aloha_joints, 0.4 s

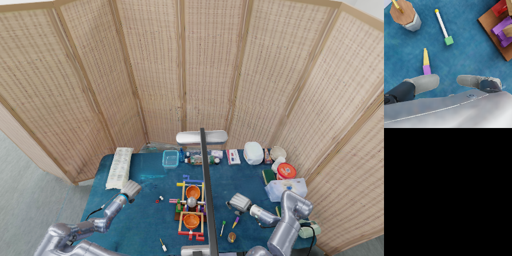R joints 54 -65 -28 -97 -85 70 -8, 330 -232 107, -16 26 -95, 70 71 8, 24, tips -11 100 117, -23 128 134, -28 81 85, -45 83 78, -63 85 72. L joints -30 -41 -19 -111 64 31 36, 400 328 183, 0 0 -100, 91 -42 0, 23, tips -5 93 118, 14 119 146, 16 84 79, 34 90 74, 51 88 66. Camera -97 30 1247, 69 -3 -72, -4 -100 0
[-0.525, -0.715, -0.324, -1.935, 1.124, 0.548, 0.631, 0.23, -0.005, 0.093, 0.118, 0.014, 0.119, 0.146, 0.016, 0.084, 0.079, 0.034, 0.090, 0.074, 0.051, 0.088, 0.066, 0.938, -1.136, -0.493, -1.695, -1.479, 1.215, -0.146, 0.23, -0.011, 0.100, 0.117, -0.023, 0.128, 0.134, -0.028, 0.081, 0.085, -0.045, 0.083, 0.078, -0.063, 0.085, 0.072]

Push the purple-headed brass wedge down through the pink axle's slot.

[-0.525, -0.715, -0.324, -1.935, 1.124, 0.548, 0.631, 0.28, -0.005, 0.093, 0.118, 0.014, 0.119, 0.146, 0.016, 0.084, 0.079, 0.034, 0.090, 0.074, 0.051, 0.088, 0.066, 0.869, -1.241, -0.514, -1.542, -1.518, 1.235, -0.231, 0.30, -0.011, 0.100, 0.116, -0.023, 0.128, 0.134, -0.028, 0.081, 0.085, -0.045, 0.083, 0.078, -0.063, 0.085, 0.073]
